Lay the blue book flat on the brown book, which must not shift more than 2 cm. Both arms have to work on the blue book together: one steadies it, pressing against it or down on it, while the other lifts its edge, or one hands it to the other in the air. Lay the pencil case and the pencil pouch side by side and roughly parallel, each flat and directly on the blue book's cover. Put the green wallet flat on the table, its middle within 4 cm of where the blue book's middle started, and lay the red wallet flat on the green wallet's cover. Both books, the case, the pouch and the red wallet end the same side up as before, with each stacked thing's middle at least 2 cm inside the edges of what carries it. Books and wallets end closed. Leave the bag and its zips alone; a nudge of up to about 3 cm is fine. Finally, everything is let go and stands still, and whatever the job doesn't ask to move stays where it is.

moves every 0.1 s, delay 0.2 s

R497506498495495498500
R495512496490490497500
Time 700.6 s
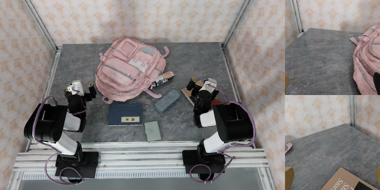C561 R580709384528517594593517469097 L415711381481517597598496520098

R493516493486486495500
R490516492485483494500
R490514490484480493500
R492513488482478492500
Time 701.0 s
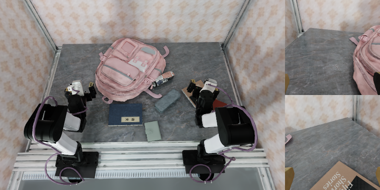C561 R580712382520527594597511477097 L415711381481517597598496520098

R494509487483477492500
R492505488483475492500
R491503490484475492500
R491500491485474492500
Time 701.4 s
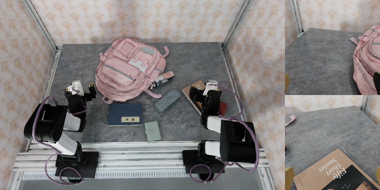C561 R582715378508540591599503490097 L415711381481517597598496520098

R492500490485474492500
R493499489485475492500
R493497488485475491500
R493496487486475491500
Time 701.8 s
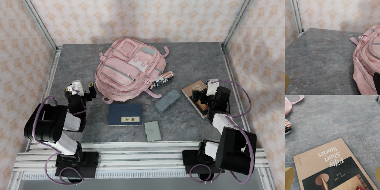C561 R583716375495554584599496509097 L415711381481517597598496520098

R494497486486475492500
R495500485485475492500
R496504483483475493500
R496506481483475493500
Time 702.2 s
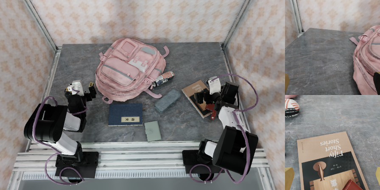C561 R584714373485565574595489530097 L415711381481517597598496520098

R497506481483476493500
R497505480483476493500
R498505481483477494500
R499504480483478494500
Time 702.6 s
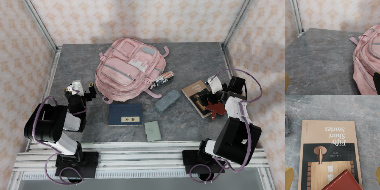C561 R586716370478578558585487550097 L415711381481517597598496520098

R500506480482478493500
R502506479481479492500
R503506480480479492500
R503506479480479492500
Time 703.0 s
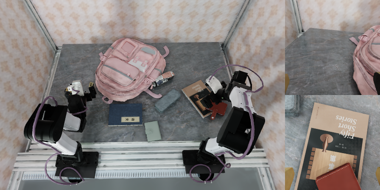C561 R588717368474588540571489570097 L415711381481517597598496520098

R502506483481480492500
R500506486482480492500
R498507487486484494500
R497508487489489497500
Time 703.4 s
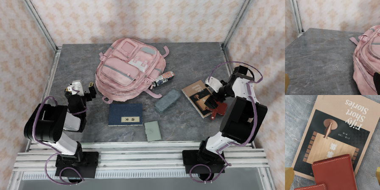C561 R590720367477595523557494582097 L415711381481517597598496520098

R497509485492493499500
R496509488493495500500
R495510488493496501500
R495512488493496501500
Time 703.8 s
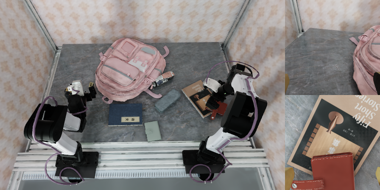C561 R591721366479596518552495585097 L415711381481517597598496520098

R495513488493497501500
R495510489494497501500
R495507491495498501500
R496505493496498501500
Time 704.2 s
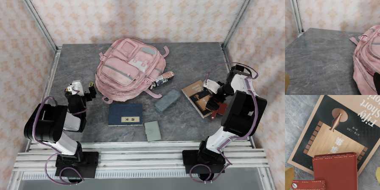C561 R591724364479596515551498586097 L415711381481517597598496520098

R496504493496498501500
R496504493496498501500
R496504493496498501500
R496504493496498501500
R495503494496498501500
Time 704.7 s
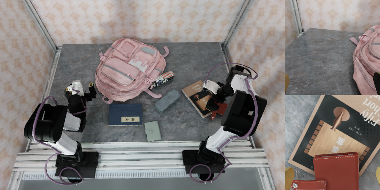C561 R591724364479597515551498586097 L415711381481517597598496520098

R496502494497499501500
R496501495
R498500496
R499499497
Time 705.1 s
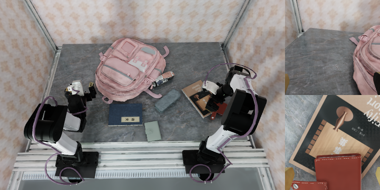C561 R590725363478597512550500587097 L415711381481517597598496520098

R499499498
hold
hold
hold
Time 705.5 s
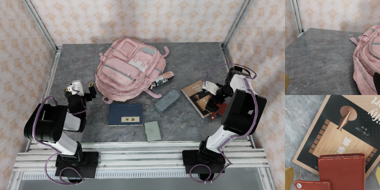C561 R590725362477597511550501587097 L415711381481517597598496520098

hold
R509501503501497499500
R518503506501494499500
R518511507502495499500
R516516508503498499500
R511521507504499498500
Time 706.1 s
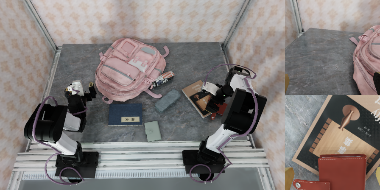C561 R591727362476597509546503589097 L415711381481517597598496520098

R508527506504500498500
R508525506503501499500
R509520508503501499500
R508523506503501499500
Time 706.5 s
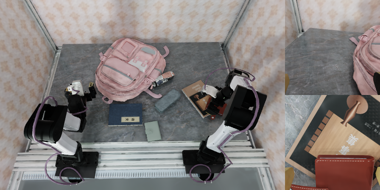C561 R591731361476597508544504590097 L415711381481517597598496520098

R508525506502502499500
R508526506502502499500
R508527506
R508527506501502498462
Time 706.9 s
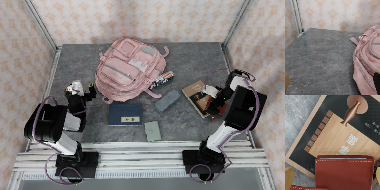C561 R591732361475597509544503590097 L415711381481517597598496520098

R508527506501502498463
R506523501499502499479
R506520497497502499495
R506516497497503499500
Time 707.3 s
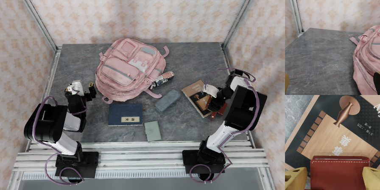C561 R592732364476596513544499590063 L415711381481517597598496520098

R505514495496502500500
R506496497497502499500
R506479498497503500507
R493468492496508500500
R480459489497512500500
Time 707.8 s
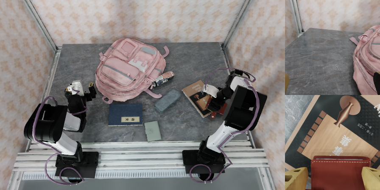C561 R592731363476597511544501590060 L415711381481517597598496520098

R467466485500515499500
R460476484502516499500
R461491482501516500500
R463499484500517500500
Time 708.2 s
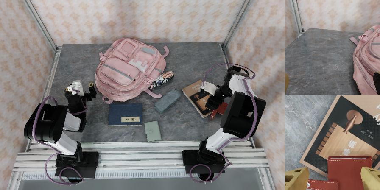C561 R583722359478597512550501587060 L415711381481517597598496520098

R466499489502517499500
R466498493504517499500
R479495502507514499500
R478497504508515499500
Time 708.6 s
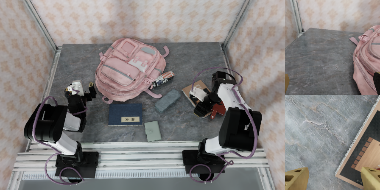C561 R569723349479597507557506582060 L415711381481517597598496520098

R475499504508515499500
R466501500508515499500
R477497506508513500500
R476499509510513501500
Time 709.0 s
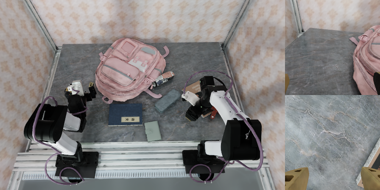C561 R558725342482598508563506577060 L415711381481517597598496520098

R472501511511512502500
R463503507512509503500
R469499511512510504500
R480504514511509503500
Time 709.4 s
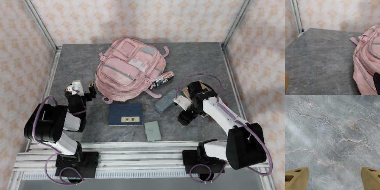C561 R550729338483598509565504575060 L415711381481517597598496520098

R488507515509507503500
R490511513508503503500
R490510513507502503500
R490509514507501502500
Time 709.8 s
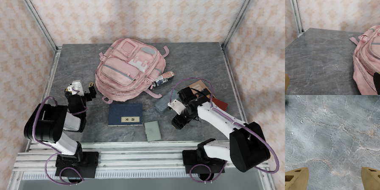C561 R547733336484598511567503574060 L415711381481517597598496520098

R491506514507501502500
R492504515507501503500
R493502515507501503500
R493502515507502503500
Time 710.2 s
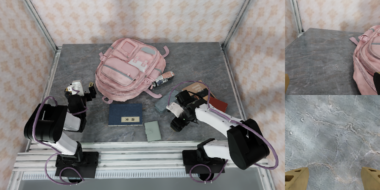C561 R546736335484598510566503575060 L415711381481517597598496520098

R494503514507501502500
R494505513506501502500
R495503514506502502500
R495500515506502503500
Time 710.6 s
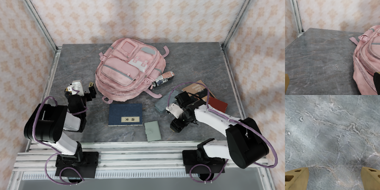C561 R546738335484598510566503575060 L415711381481517597598496520098

R494497516507502503500
R494497516507502503500
R495497515507502502500
R495497515507502502500
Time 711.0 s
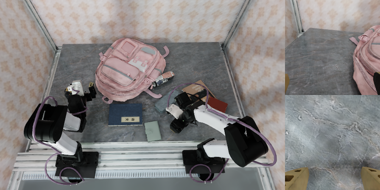C561 R546739335484598510566503575060 L415711381481517597598496520098

R496497513506502502500
R497497510504502502500
R498498506
R499499503
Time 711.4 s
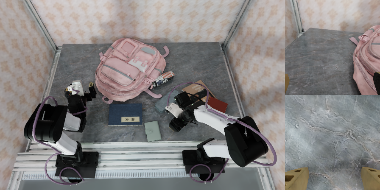C561 R545738338482597514566501575060 L415711381481517597598496520098

hold
hold
hold
hold
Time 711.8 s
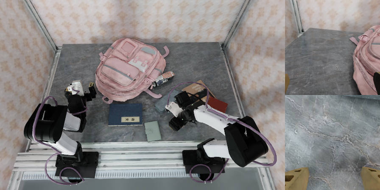C561 R544738338482597516567501574060 L415711381481517597598496520098

R503479492497496498500
R505458484494493497500
R515453494496489498514
R525460505499486500514
R536477509498484500509
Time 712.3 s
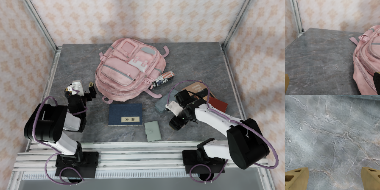C561 R544729339482597516565499576065 L415711381481517597598496520098

R536486507497483501516
R531486510498482502516
R529487512499483503509
R518489507499485504500
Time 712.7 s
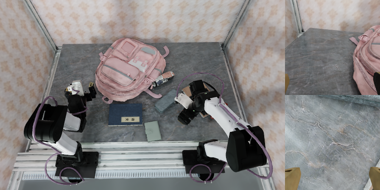C561 R558724346484597516561497579088 L415711381481517597598496520098

R519491508499486504508
R522493509498487504508
R529493514498488504505
R521493510499489504500
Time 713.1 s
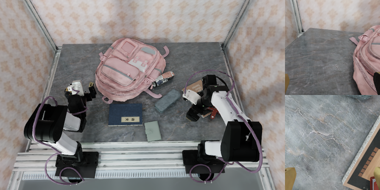C561 R570723352483597515555497584096 L415711381481517597598496520098

R520496509499488504500
R522498509499489505500
R527500513498490505500
R520499510499491505500
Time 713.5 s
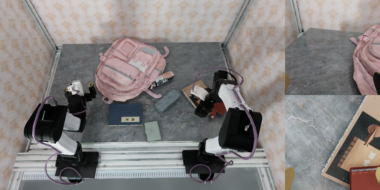C561 R579724356483598514551496586096 L415711381481517597598496520098

R514499508499492505500
R511499505499493506500
R511500505499495506500
R508500504498496506500
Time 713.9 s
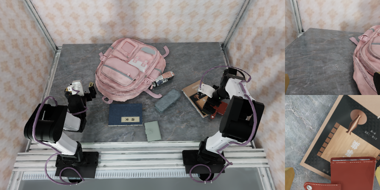C561 R589726361483598513547496588096 L415711381481517597598496520098

R504499503498497506500
R502498503499497506500
R502497501499498506500
R501497501499498506500
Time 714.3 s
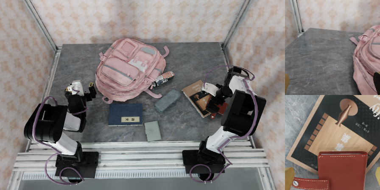C561 R592727363483598512547497588096 L415711381481517597598496520097

R501497502499498506500
R501498502499498506500
R499498500499498506500
R496497499499498506500
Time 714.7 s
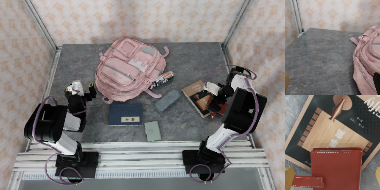C561 R595728364483598512547497588096 L415711381481517597598496520097

R494496499499497506500
R494495499499497506500
R493495499499498506500
R493496498499498506500
